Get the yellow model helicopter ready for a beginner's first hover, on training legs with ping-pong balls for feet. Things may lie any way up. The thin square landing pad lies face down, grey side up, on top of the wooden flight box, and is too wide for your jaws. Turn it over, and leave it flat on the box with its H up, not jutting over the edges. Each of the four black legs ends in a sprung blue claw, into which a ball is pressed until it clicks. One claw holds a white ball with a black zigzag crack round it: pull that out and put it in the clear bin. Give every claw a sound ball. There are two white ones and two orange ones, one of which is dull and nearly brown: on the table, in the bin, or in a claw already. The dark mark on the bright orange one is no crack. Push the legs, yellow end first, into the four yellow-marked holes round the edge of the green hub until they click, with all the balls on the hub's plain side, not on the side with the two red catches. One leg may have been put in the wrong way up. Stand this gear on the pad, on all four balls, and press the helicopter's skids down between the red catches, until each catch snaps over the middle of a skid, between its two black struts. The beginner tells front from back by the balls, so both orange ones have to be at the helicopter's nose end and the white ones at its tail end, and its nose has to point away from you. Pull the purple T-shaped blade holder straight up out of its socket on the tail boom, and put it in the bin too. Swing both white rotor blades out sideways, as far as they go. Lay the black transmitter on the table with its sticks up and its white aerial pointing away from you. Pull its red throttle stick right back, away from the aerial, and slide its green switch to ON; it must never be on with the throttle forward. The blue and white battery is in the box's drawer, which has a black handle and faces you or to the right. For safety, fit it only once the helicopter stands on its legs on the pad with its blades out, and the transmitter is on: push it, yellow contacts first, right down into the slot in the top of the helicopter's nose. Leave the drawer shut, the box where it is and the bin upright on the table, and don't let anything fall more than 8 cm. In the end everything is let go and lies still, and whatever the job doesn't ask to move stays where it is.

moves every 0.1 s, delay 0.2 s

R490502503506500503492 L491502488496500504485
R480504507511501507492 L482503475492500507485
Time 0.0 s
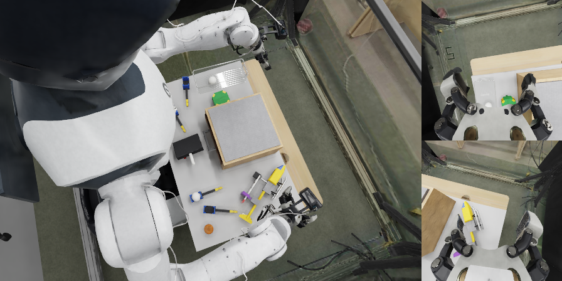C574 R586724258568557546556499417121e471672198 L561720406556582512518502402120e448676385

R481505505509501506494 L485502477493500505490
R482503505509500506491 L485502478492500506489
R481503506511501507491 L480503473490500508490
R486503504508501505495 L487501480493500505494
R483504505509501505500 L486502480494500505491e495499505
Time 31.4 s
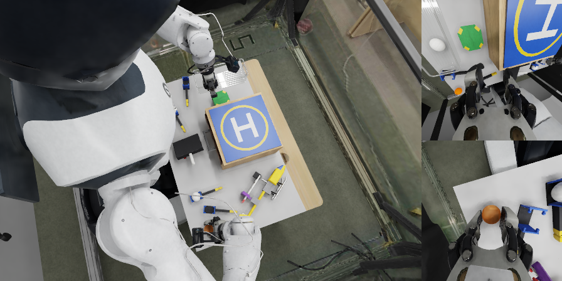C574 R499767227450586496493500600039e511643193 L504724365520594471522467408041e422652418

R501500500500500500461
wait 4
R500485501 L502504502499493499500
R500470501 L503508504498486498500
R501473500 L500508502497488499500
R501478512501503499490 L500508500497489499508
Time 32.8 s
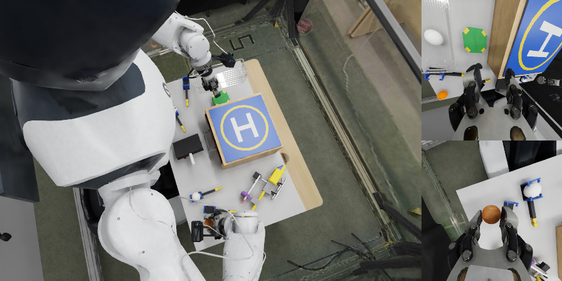C574 R499752236449586499500501600039e509638190 L506729368532591475546462420048e414657414

R499504525501504501490 L502510503496485499507
R499518516501502501490 L503511505496482498507
R498514506 L501513505496481499510
R499505502 L501513504496481499507e482520470
L502512504496481499507e483521467
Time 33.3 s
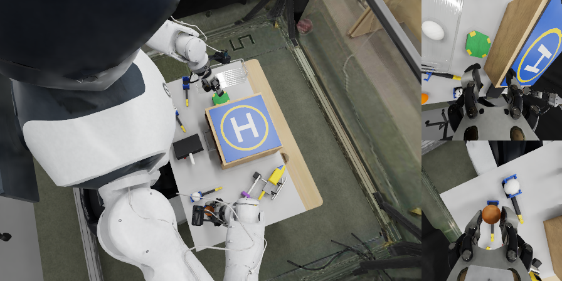C574 R499754247449586504506499600039e512641193 L508734370542589481566456439057e408663405

L502512505496481499500
L502513505496481498506
L501513505495481498500
Re504496502 L500513504494482503505
Re505495502 L501512504494484508500
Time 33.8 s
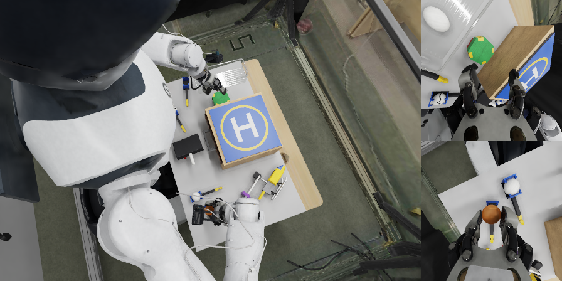C574 R499754247449586504507499600039e512641194 L510739373550586490580450467067e403671392

L501510505493485511500
L505503503496491506500
L499507509497490510500e530478554
L499510509496488513500e534482542
L501510510495486515500e536488529
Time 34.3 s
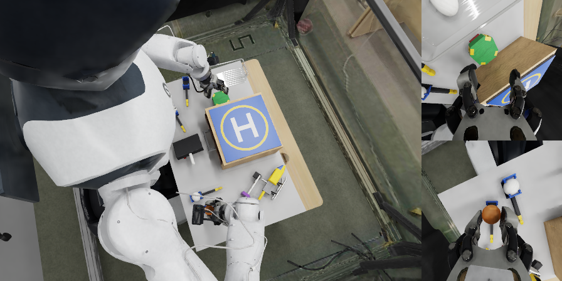C574 R499754247449586504507499600039e513641194 L511743373541591490590458491069e409672394

L503509510494486515511e534493518
L505508509494487513511
L505507507495489511516
Re504495502 L505506504495490509511
Re505495502 L504504504496492507506
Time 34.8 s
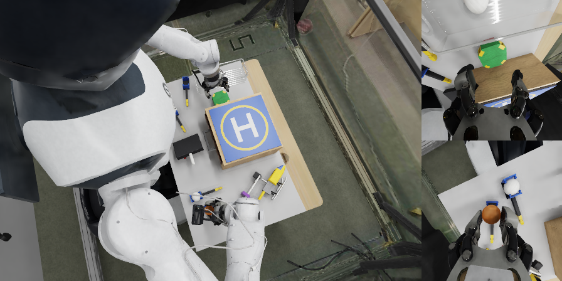C574 R499754247449586504507499600039e513640194 L511748376520597486597482518083e423668404

L503505503496492508510
L503506502496491509509e520496504
L504505502496492507506e519493507
L503502504499496503500
L501501504
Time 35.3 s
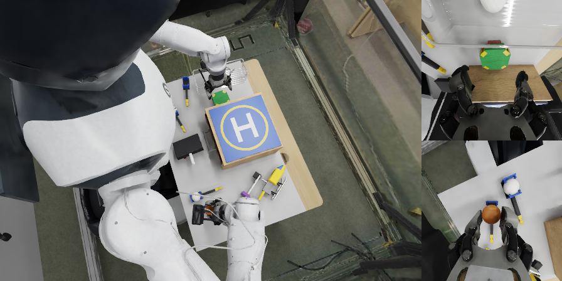C574 R499754247449586504507499600039e514640195 L512750376509598480594499534097e430668405

hold
hold
hold
R500502501
R500505501
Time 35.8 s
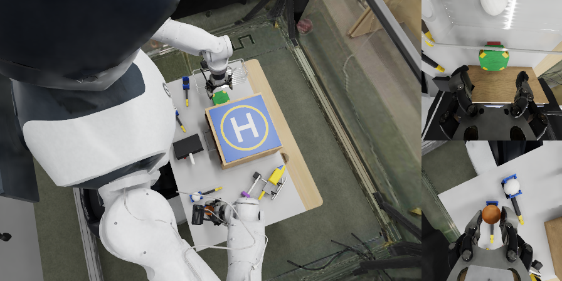C574 R499754247449586504507499600039e515640195 L512750377508598480594499535098e432667406

R499506500
R498507500
R498507501
R499506501
R500506500
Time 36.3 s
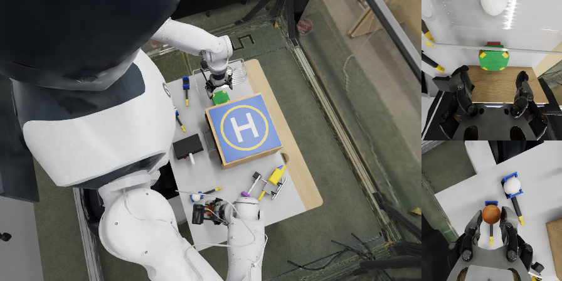C574 R499757247449586504507499600039e515641197 L512750377508598480594499535098e432667406

R500507500
R499506500
R499506500
R499507500e505501506
R499506500e505500506
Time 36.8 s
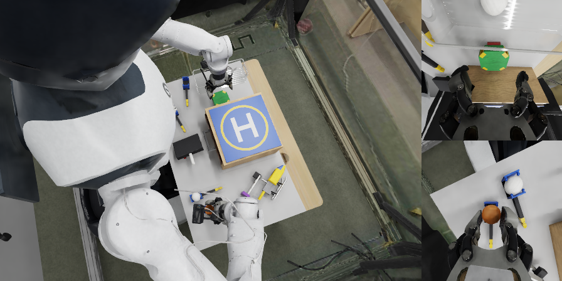C574 R499760248449586504507499600039e516643198 L512750377508598480594499535098e432667406

R500506499
R501507499
R499506499
R499506499
R499506499
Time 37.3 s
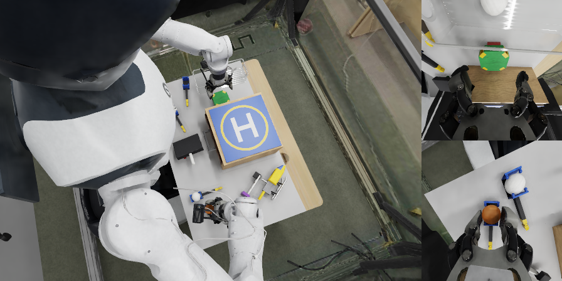C574 R499763248449586504507499600039e517644200 L512750377508598480594499535098e432667406

R499504499
R499502499
hold
hold
hold
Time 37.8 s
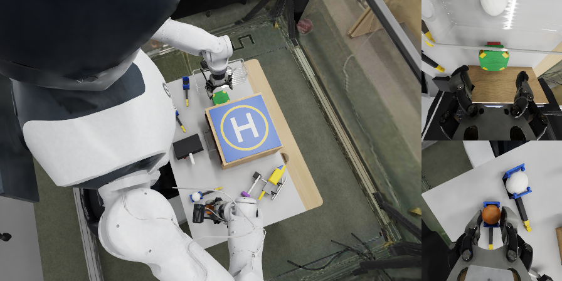C574 R499764248449586504507499600039e518645201 L512750377508598480594499535098e432667406

R499502500
R499504500
R499503500
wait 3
R500500500500501499517
R500500500500501499517
R499499499500500500515
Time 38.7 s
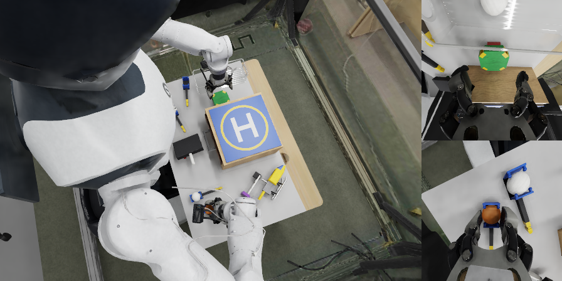C574 R499766248449586504507499600040e518646202 L512750377508598480594499535098e432667406

hold
hold
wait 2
L501510497
L502518495
L501515493e511497502
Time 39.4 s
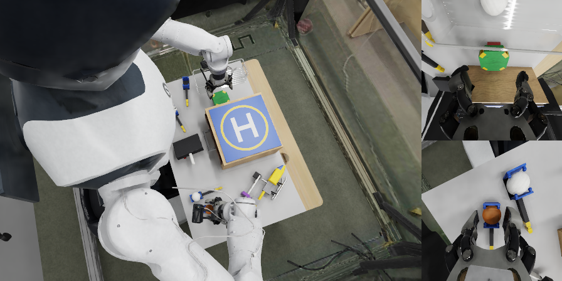C574 R499765248449586504507499600055e517645201 L513752378509598481594499535098e433667406

L502512495e513493506
L502512500
L501512498
L501507496
L501506496e510493506
